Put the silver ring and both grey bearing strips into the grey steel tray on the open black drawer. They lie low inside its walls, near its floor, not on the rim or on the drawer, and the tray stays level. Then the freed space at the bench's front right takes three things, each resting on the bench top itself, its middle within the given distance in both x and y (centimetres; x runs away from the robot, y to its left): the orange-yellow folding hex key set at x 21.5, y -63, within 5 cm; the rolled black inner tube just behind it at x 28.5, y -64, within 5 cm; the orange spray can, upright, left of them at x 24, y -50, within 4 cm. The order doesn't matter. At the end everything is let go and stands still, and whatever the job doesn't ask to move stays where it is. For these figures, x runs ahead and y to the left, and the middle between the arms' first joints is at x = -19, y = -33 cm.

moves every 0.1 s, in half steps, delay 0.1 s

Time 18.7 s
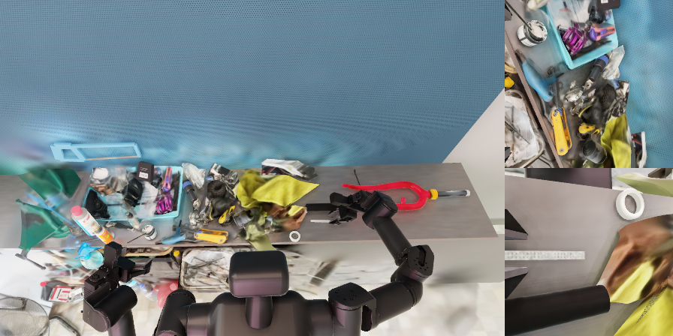C555 R585822403450587501504501600028e622753319 L395773350532560574592501460107e406787255

R504512498
R504512498
R504512498
R502512500
R500514500
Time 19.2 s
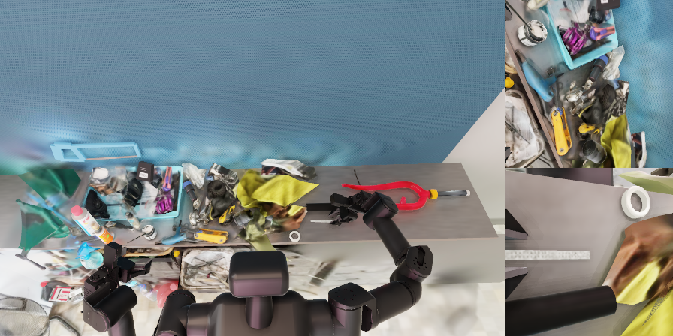C555 R586824403450587502504501600028e621754320 L395773350532560574592501460107e406787255

R500514498
R500514498
R500514498
R500514498
R500500500
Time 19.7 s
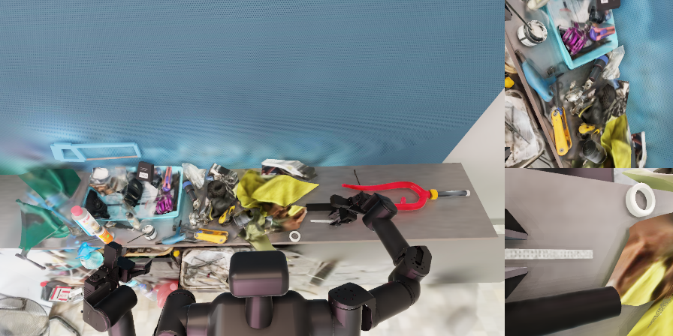C555 R586827403450587502504500600028e620754320 L395773350532560574592501460107e406787255

R500500500500500500500
hold
hold
R500502498500500500471
R500502500500500500471
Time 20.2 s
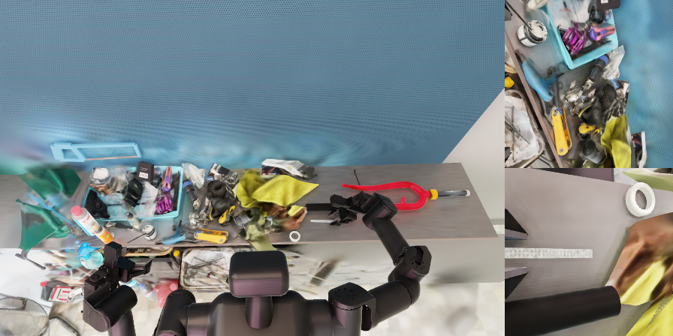C555 R586827403450586502503500600023e620755320 L395773350532560574592501460107e406787255

R502502498500500500483
R502502498500500500491
R502504498498500500491
R502504498498502500491
hold
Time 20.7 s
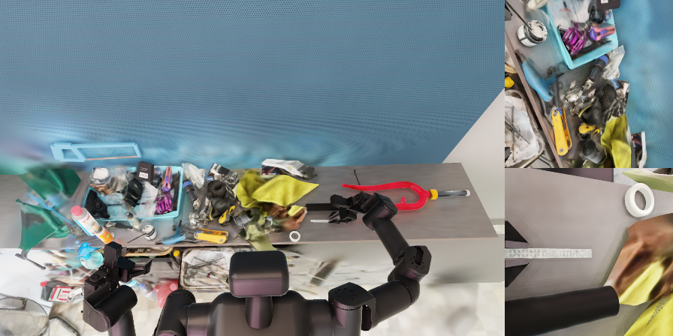C555 R586826403449586502503500600010e620755320 L395773350532560574592501460107e406787255

hold
hold
R502504498
R502504498
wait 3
R500474498
R500444498
R480424494
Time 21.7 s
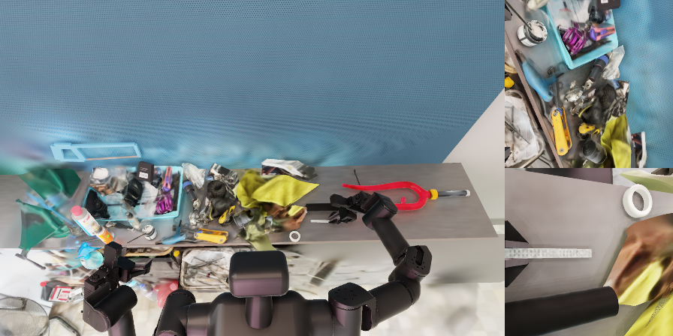C555 R586826403450586501504501600010e621754320 L395773350532560574592501460107e406787255

R465424489
R448450480
R442476477
R436492473
R436500473
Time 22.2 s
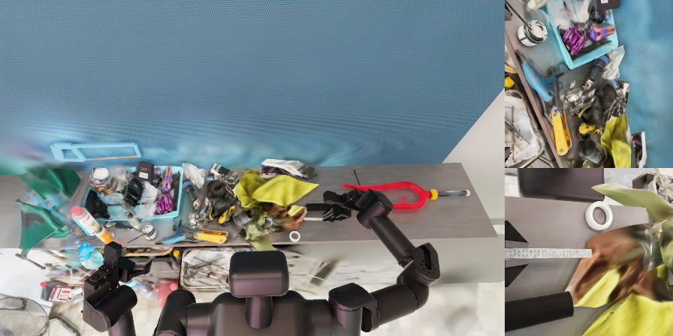C555 R575812399450586502504500600010e624749316 L395773350532560574592501460107e406787255

R436502471
R434502470
R432504470e494522498
R430504470e492526501
R430502470502500504491
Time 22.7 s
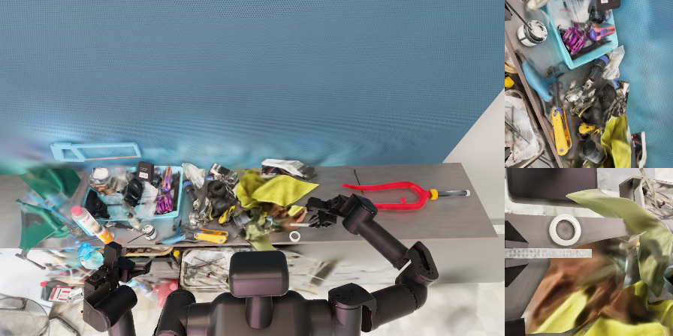C555 R559813392450587502505500600010e624751316 L395773350532560574592501460107e406787255

R432502472
R434502470
R430500470
R432502470
R430504468
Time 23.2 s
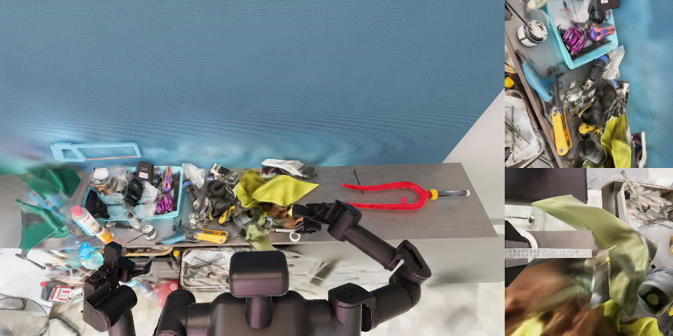C555 R542814386449586504505499600010e620756319 L395773350532560574592501460107e406787255

R432504468
R430504468
R430502470e466538517
R430502468e462540517
R430502468498500504491
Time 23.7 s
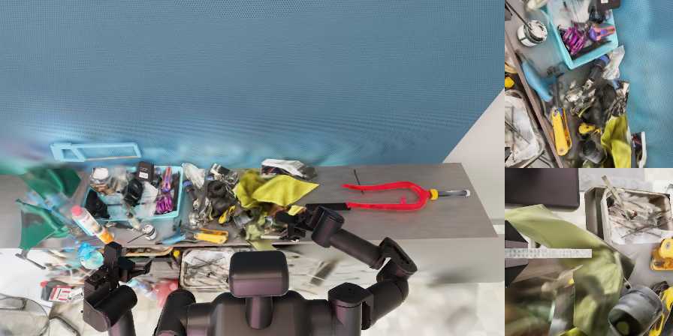C555 R525816379450586503505499600010e613763324 L395773350532560574592501460107e406787255

R432500472
R432500470
R432502468
R432502470
R432502470
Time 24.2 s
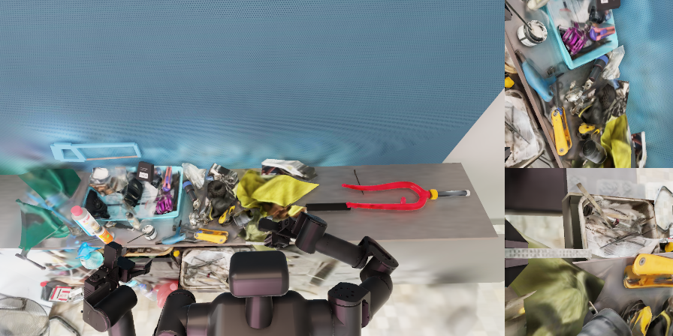C555 R509816372449586503506500600010e602772329 L395773350532560574592501460107e406787255

R432504470
R432504468
R432510470500500502491
R432512472
R436520473
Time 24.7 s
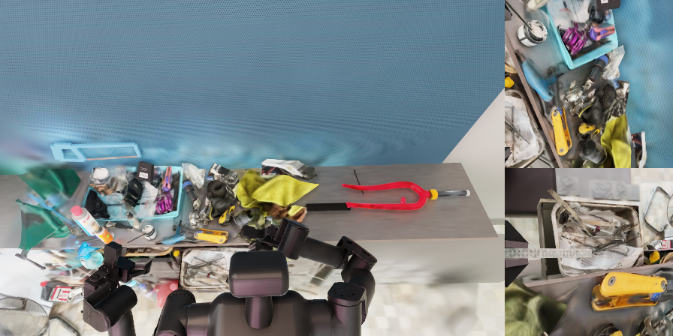C555 R492818366448585504506499600010e588779332 L395773350532560574592501460107e406787255

R438524475
R440532477
R442536477
R446540479
R445544483
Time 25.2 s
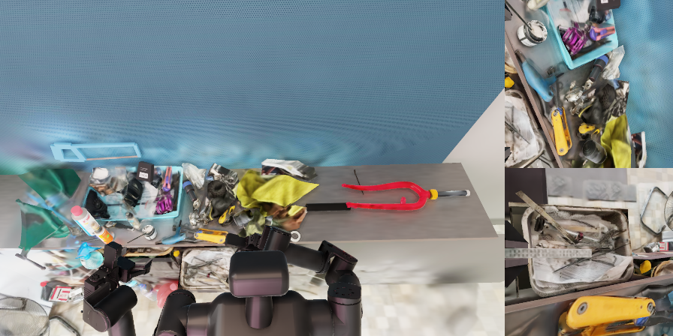C555 R477825361448585504506499600010e574785332 L395773350532560574592501460107e406787255

R451550486
R455552488
R459556491
R460558493e476506494
R466562493e478504496
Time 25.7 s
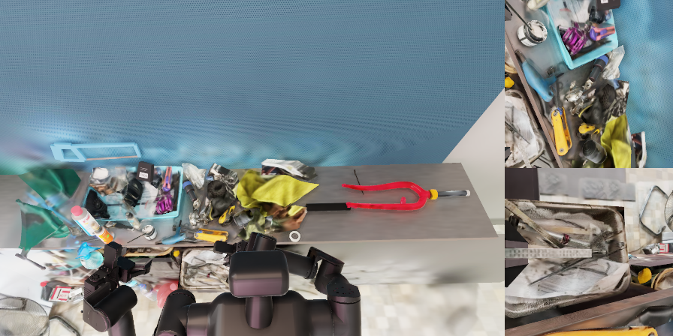C555 R465836359448585504506499600010e565789329 L395773350532560574592501460107e406787255

R470562500
R470562500
R470564498
R482538497
R486532497
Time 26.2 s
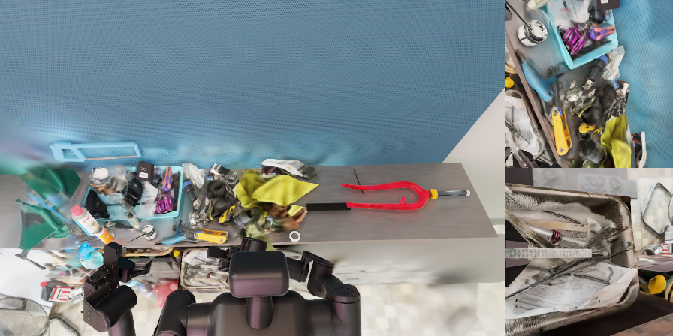C555 R456853359448585503506500600010e557790327 L395773350532560574592501460107e406787255

R482536501
R482540497
R490522497
R492516499e496496506
R490520501e495494508
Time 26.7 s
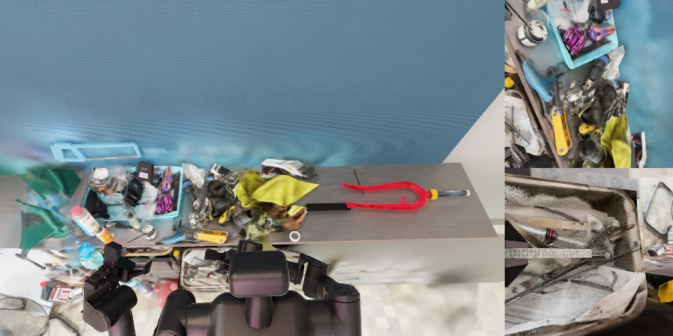C555 R452860359448585503506500600010e553791326 L395773350532560574592501460107e406787255

R492518501
R494514500
R494510500
R496510500
R494510500
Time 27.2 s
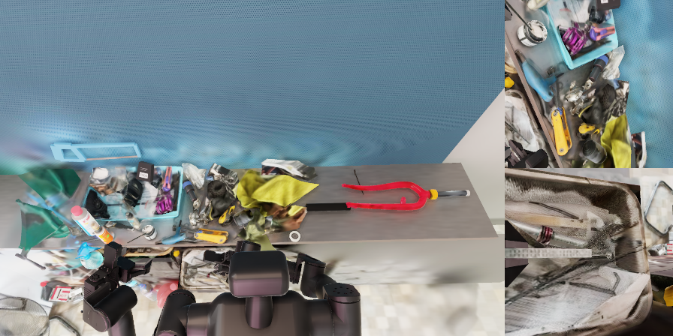C555 R451864359448585503506500600010e550790327 L395773350532560574592501460107e406787255

R494512500
R494510500
R498506498e501494508
R500502500500500502514
R502500504502500502511
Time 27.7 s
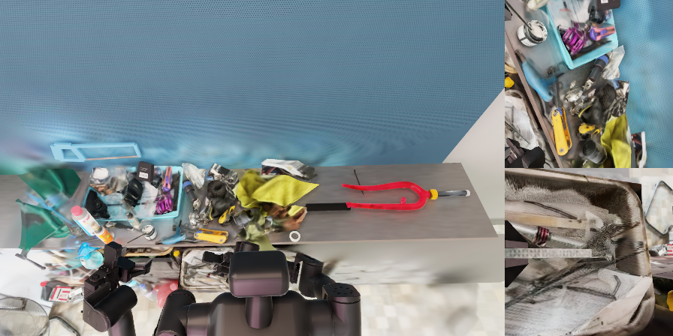C555 R449866359447585503506500600011e549790327 L395773350532560574592501460107e406787255

R506504502500500500508
R504502498
hold
hold
hold
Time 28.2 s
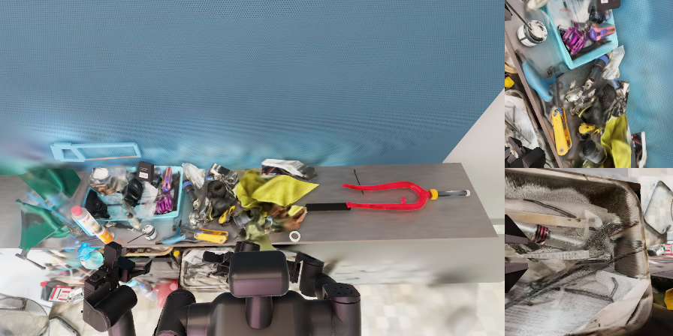C555 R449866359447585503506500600020e550789328 L395773350532560574592501460107e406787255

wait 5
R508474501
R518448499
R526418504502502502500
R534402503
R534392503502504502500
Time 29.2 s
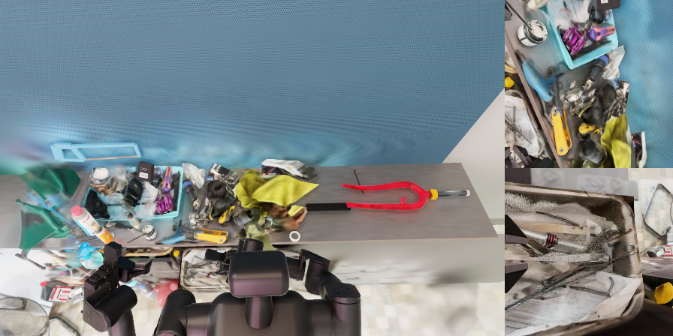C555 R454855357448585503506501600020e556789330 L395773350532560574592501460107e406787255

R534390505
R532388507
R533390511502504504500
R516394527503506506507
R499402542504506504507
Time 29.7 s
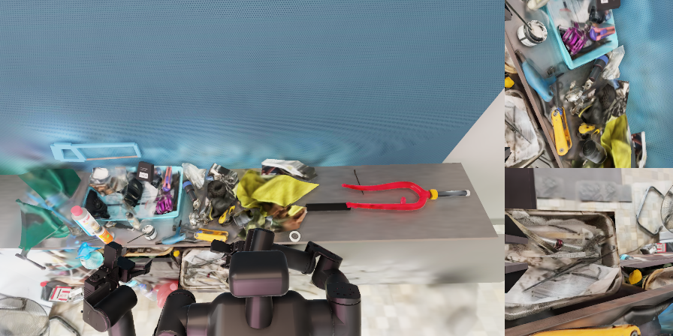C555 R464828358447585504509501600021e562785334 L395773350532560574592501460107e406787255

R478426550502506504515e474460544
R467448563504508504512
R463470561502508504517
R461478557502506504511
R477486536502504502507
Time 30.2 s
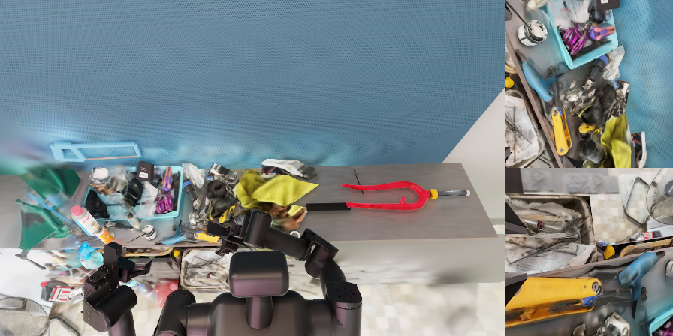C555 R459815368445584507513500599040e557778341 L395773350532560574592501460107e406787255

R481496531500504500507e492470523
R477504534500502502506e492466525
R483504541
R488504521
R491506515
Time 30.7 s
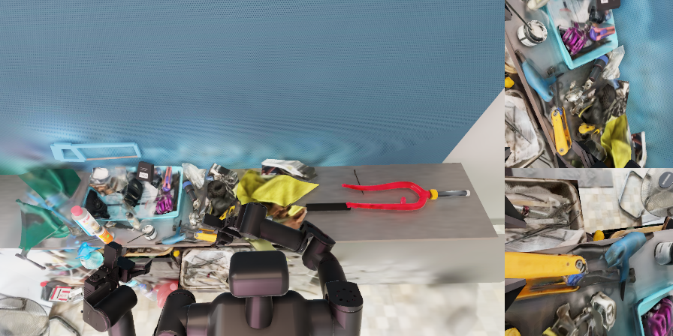C555 R453815378444583509516500599051e554772346 L395773350532560574592501460107e406787255

R489508515e499476516
R491510513e501474518
R498508520
R499506514
R497506510
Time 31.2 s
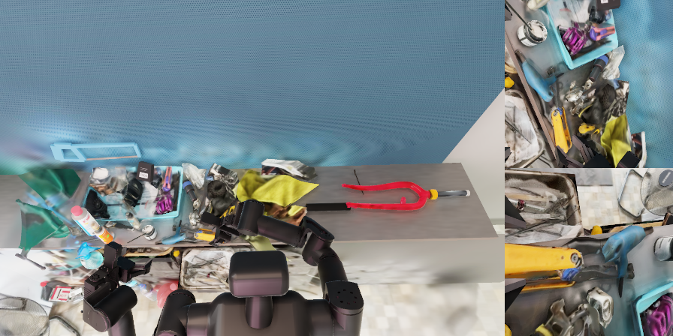C555 R451817381444583509516500599051e553768349 L395773350532560574592501460107e406787255

R495506510e499482510
R493508509e499478512
R499506514
R501504508
hold
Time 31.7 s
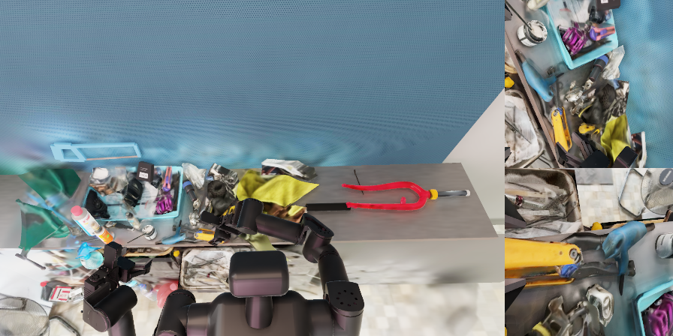C555 R450819382444583509515500599051e553765350 L395773350532560574592501460107e406787255

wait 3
R500504502
R500510502
R502512502
R502514500
R502514500
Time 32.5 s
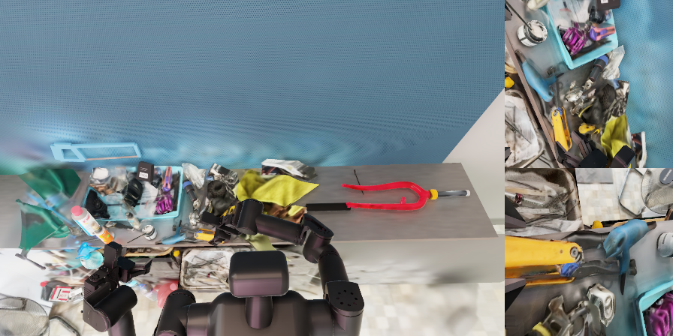C555 R450820383444583509516500599051e553765350 L395773350532560574592501460107e406787255

R502514498e504492504
R502514500e503490506
R504512504
R502510502
R502512500
